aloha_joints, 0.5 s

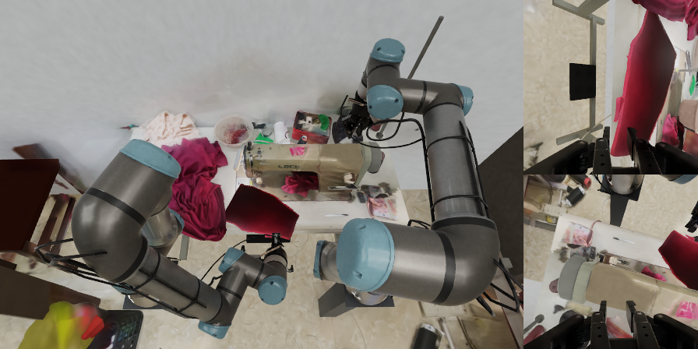R joints 79 -104 103 -90 -90 -26, 410 -319 321, 0 0 -100, -26 97 0, 30. L joints -24 -76 136 -135 -48 -28, 142 -70 30, 68 -10 -72, 73 2 68, 26. Camera -200 -9 1072, 52 0 -86, -1 -100 0
[-0.419, -1.333, 2.368, -2.360, -0.843, -0.488, 0.29, 1.375, -1.810, 1.804, -1.566, -1.568, -0.453, 0.34]

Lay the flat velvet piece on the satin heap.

[-0.616, -0.825, 2.044, -1.316, -0.568, -1.497, 0.39, 1.375, -1.810, 1.804, -1.566, -1.568, -0.453, 0.34]
